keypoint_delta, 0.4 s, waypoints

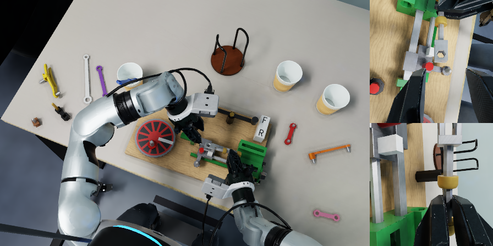R 116 840 209, -16 29 94, 16 -94 31, 7. L 36 789 246, 49 79 -37, -15 -34 -93, 35. Camera 944, 0 94 33, 100 0 0

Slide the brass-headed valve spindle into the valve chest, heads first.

R499498501498489503495501498 L501498500500498497501501505
